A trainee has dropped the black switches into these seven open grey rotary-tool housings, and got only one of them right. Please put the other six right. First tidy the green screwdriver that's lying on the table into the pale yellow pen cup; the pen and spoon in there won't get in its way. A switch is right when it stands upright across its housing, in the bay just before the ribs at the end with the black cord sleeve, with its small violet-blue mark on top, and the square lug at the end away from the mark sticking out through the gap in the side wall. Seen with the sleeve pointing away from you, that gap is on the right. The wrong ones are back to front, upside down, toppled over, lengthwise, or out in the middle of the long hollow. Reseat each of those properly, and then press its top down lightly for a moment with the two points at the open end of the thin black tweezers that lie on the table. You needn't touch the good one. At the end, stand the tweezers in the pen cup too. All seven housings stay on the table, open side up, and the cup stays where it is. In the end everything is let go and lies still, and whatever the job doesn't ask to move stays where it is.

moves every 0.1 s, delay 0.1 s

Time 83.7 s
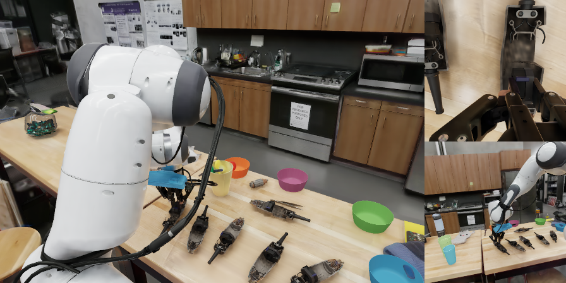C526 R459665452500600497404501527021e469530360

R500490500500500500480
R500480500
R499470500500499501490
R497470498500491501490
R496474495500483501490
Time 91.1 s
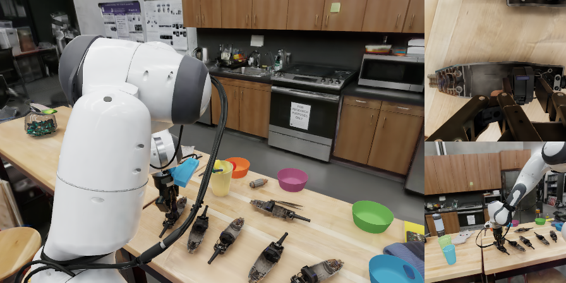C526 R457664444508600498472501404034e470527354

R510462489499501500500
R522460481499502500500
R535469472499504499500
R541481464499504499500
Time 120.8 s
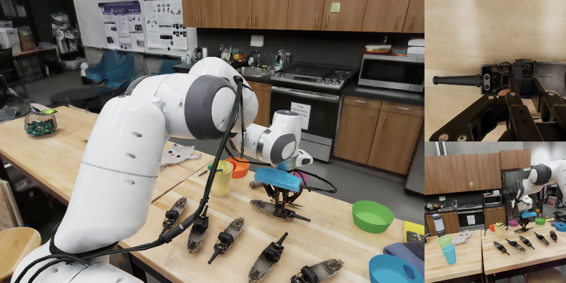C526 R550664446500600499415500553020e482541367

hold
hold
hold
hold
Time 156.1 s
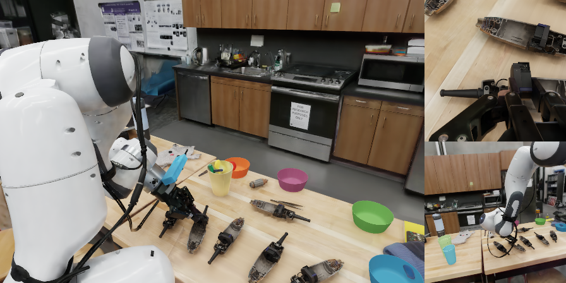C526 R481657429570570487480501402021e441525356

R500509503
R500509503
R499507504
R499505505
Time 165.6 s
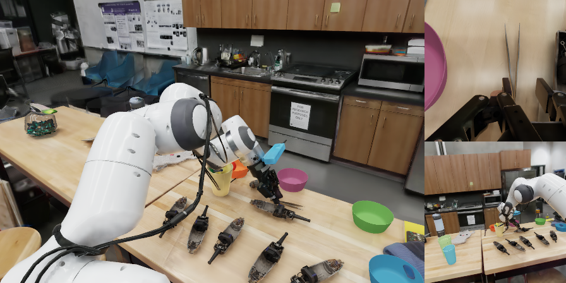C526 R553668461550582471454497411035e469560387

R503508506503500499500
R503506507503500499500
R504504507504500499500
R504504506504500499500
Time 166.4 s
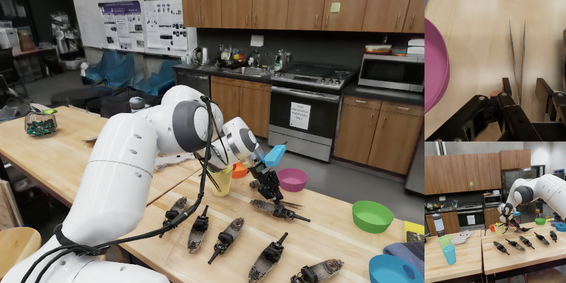C526 R554670462550582473454499411035e470562387

hold
hold
hold
hold
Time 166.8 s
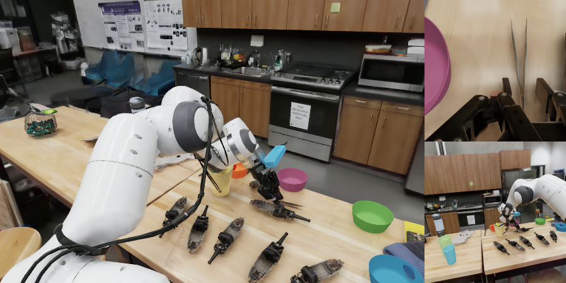C526 R554671463550582473453500412035e470562387

R500499500499500499466
R500499499499500499466
R500499499499500499469
R500499499499500499480
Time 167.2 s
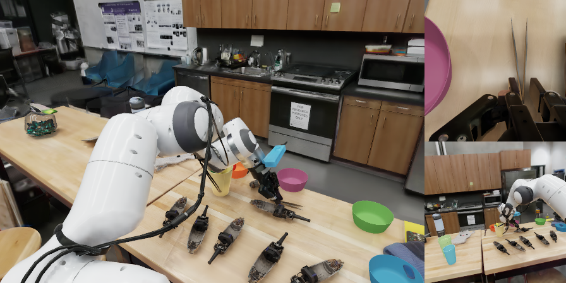C526 R554670463550582473453500412016e470562387

R500499499499500499490
hold
hold
R500498499
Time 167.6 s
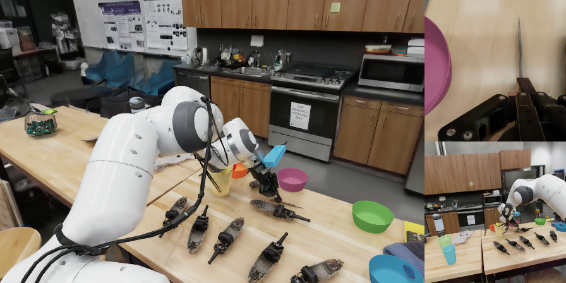C526 R554670463550582474453500412003e470562387

R500495499
R501492498
R501483498
R502475497
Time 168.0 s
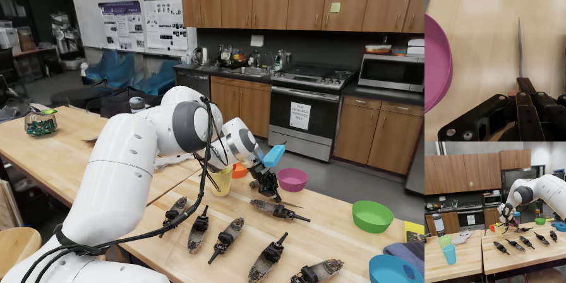C526 R554670463550582474453500412003e470562387

R501467496
R500461495
R499467494
R499476493
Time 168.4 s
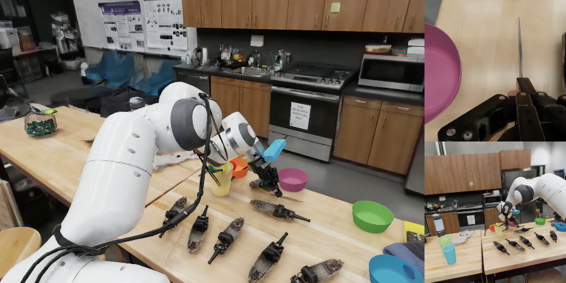C526 R554664464551582474452502412003e469560386

R499486493498498501498
R499492492498498501498
R498495492498498502498
R498496493
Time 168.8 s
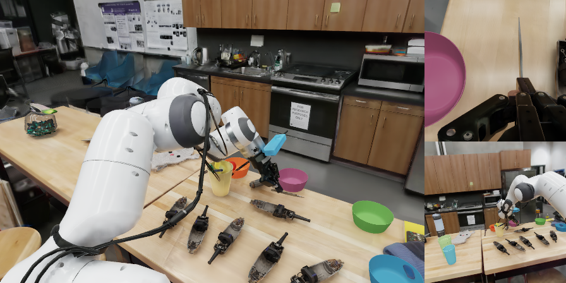C526 R555660464551582473452501412003e469558385

R498497495
R498498497
hold
hold
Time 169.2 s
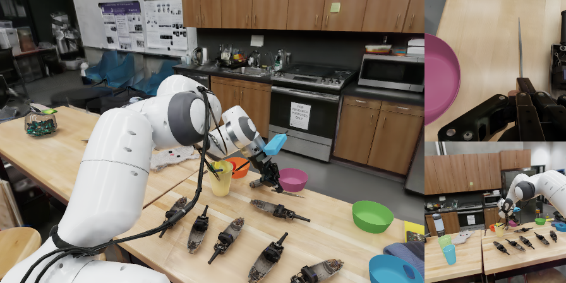C526 R554659462550582473453499412003e469556385

R499501502
R500501502
R500501502
R501501502
R501501502
R501501502
R501501502
R501501502
R501501502
R501501502
R501501502
R501501502
R501501502
R501501502
R501501502
R500496499504500506498
R499491496508500513498
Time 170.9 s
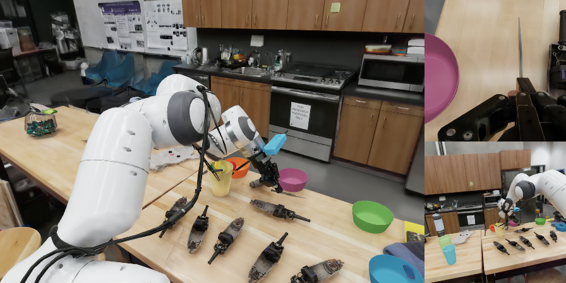C526 R554659462550582473453499412003e469555384

R498486492512501519498
R496481487514501523498
R493479484514500524498
R489479483514500524498
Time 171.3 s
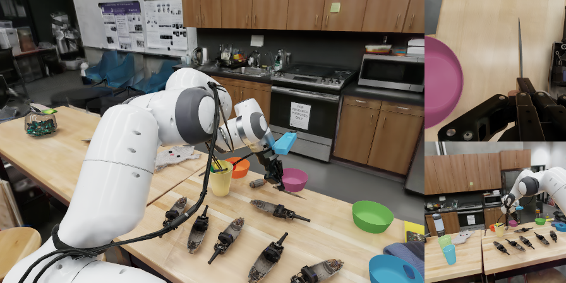C526 R556656462536592482452501412003e474551379

R486481483514499524498
R485483484514499524498
R485484484514499524498
R486484484513500524498
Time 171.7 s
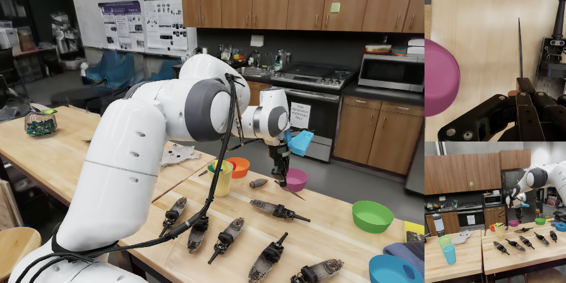C526 R555650459513599495451502413003e481545371

R485484483513500524498
R484483483512499524498
R484483483512499524498
R484482484512499525498
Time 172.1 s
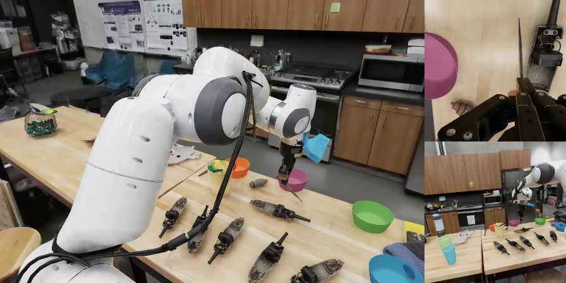C526 R555645456490599510450504414003e487541364

R484482485512499525498
R486481486512499525498
R487481489512499524498
R488481490513499524498
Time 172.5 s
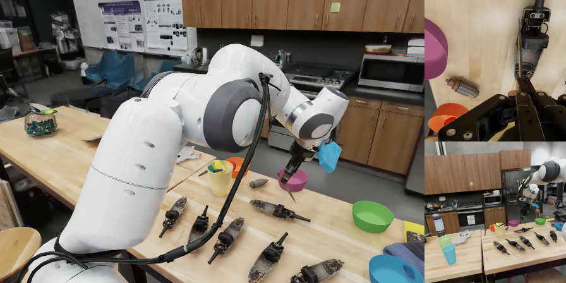C526 R553640451468592522448502415003e492540358

R490482492513498524498
R491485493513498525498
R493490494514498525498
R495496495514499525498
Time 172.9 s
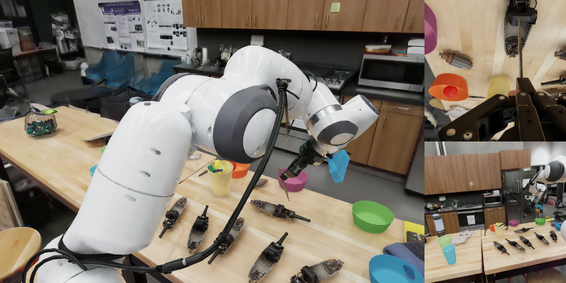C526 R550634447448579533447501415003e498542353

R496503498510499519498
R497508501507498512498
R495510505504498507498
R493509507503498505498
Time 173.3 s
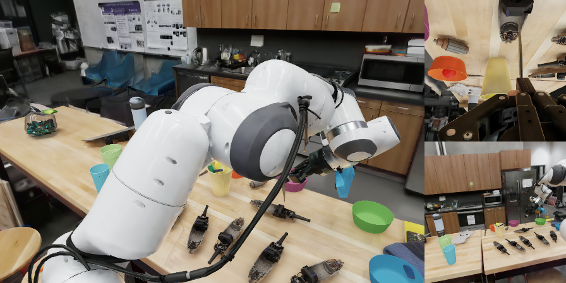C526 R551634444437566540447501415003e504546351

R493508506502498504498
R495505504502498504498
R497503503502499503498
R497502502501499503498
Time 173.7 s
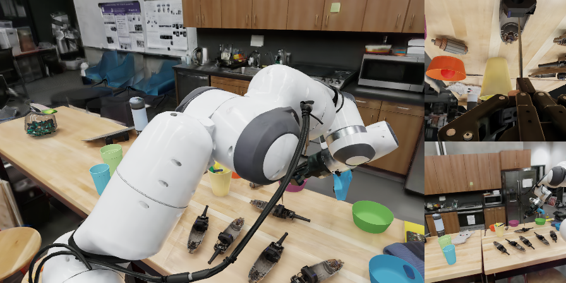C526 R550636445436565540447500415003e505547352

R497501502501499503498
R497501502501499503498
R497501502501499503498
R497502501501499503498
R499502501
hold
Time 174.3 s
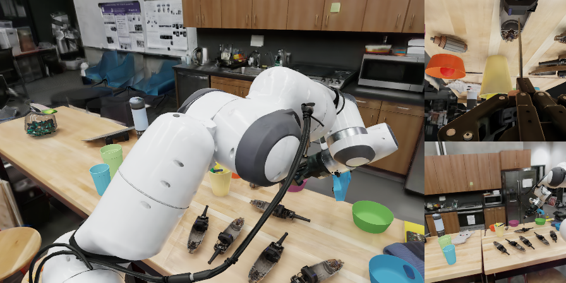C526 R549637446434563541448500415003e505548352

hold
hold
hold
hold
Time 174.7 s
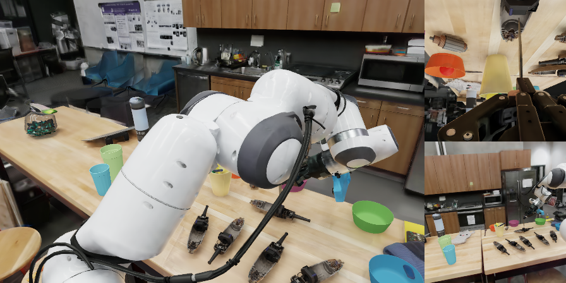C526 R549637446433562541448500415003e506550352

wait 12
R499502499
R499504499
R499506499
R499507500
R499509500
R500510500
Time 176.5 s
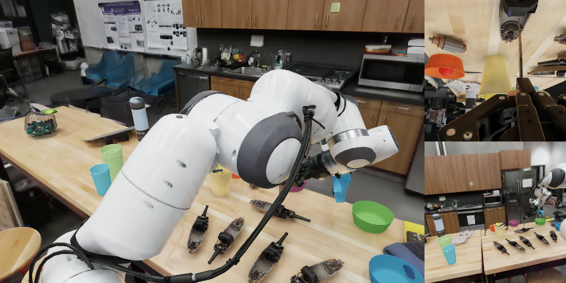C526 R549638446433562540448500414003e506550352

R500511501
R501511501
R501509502
R502507502
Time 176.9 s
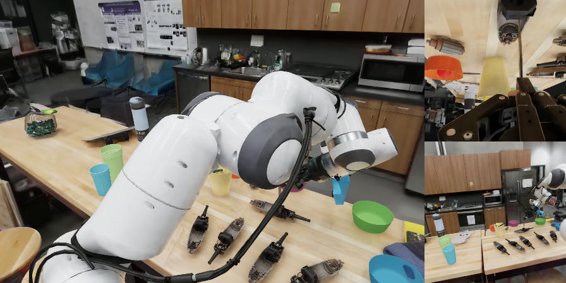C526 R549639445433562540449499414003e506550353

R502506502
R502505502
R502505503
R502504502
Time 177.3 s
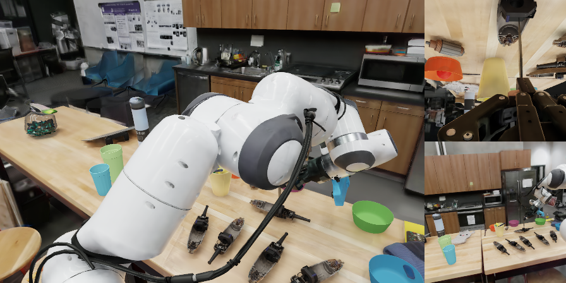C526 R549640445433562540449499414003e506550353

R501504502
R501504501
R500504501
R500504500
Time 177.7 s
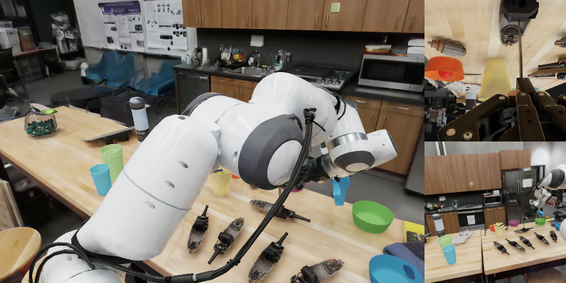C526 R549640446433562541448500415003e506550353

R500504500
R500497500
R500491500
R501482493
R501472486500501499498
R502472471499503499498
R501474457499504500498
R500479448499505500498
R498483444500505501498
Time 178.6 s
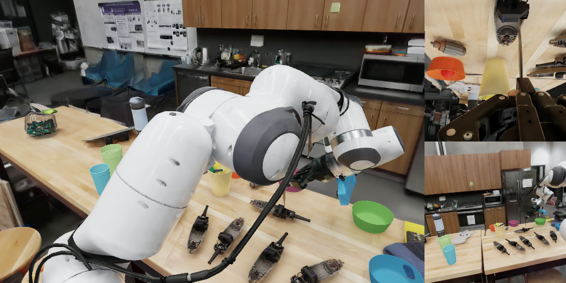C526 R551636440435564542446500416003e505546350

R496485444500506501498
R494486447501506501498
R494486448501506500498
R493485448501506500498
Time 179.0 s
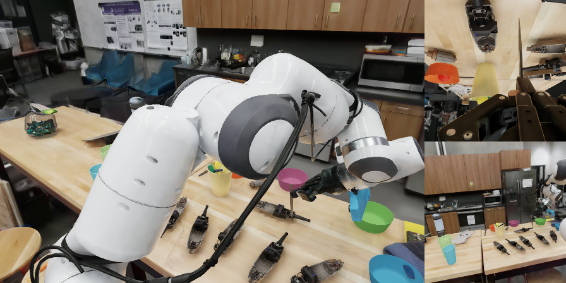C526 R553636425438564545441500419003e502539343

R494485450501506500498
R494485450501506500498
R495485450501506500498
R495485451501506501498
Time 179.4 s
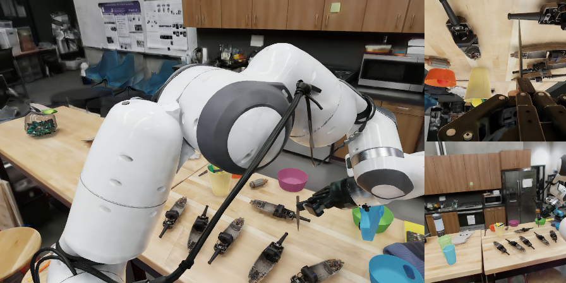C526 R554636410441564549437500423003e498534337

R495485451501506501498
R495485451501505501498
R494485453501505501498
R492485467501503501498
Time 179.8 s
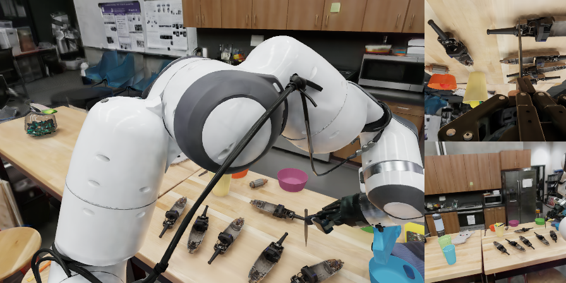C526 R556635395444564553432500427003e495530332

R491486471501502501498
R491488474501501502498
R492489475501501502498
R493490476
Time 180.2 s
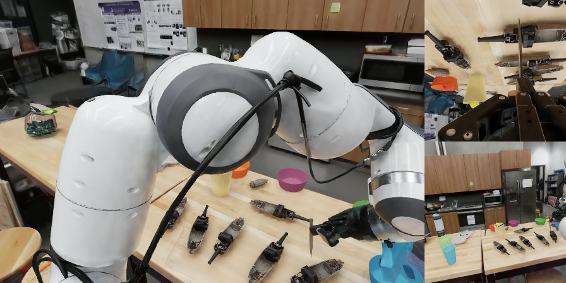C526 R556635387447564555429501430003e493528329

R493489478501500502498
R492488482
R491489488
R491491492
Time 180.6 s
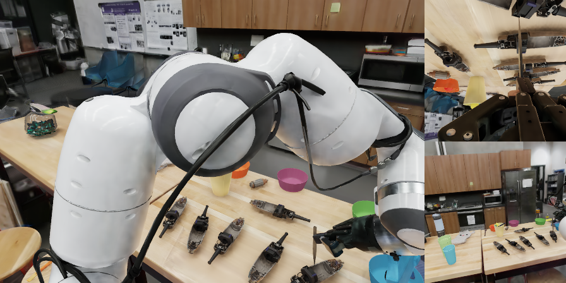C526 R557637382448564557427501432003e493528328

R491493494
R492495494
R493497494
R494496495
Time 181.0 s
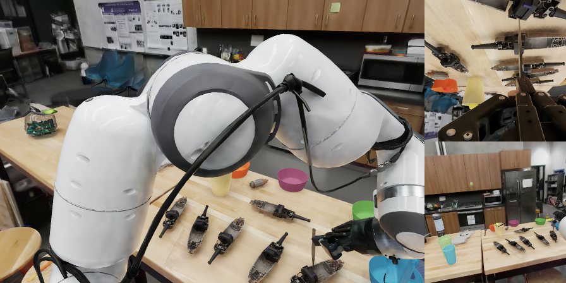C526 R556638381447563557427501431003e493528328

R496495495
R497494496
R498493496
R498493496
R498493496
R498493496
R498493496
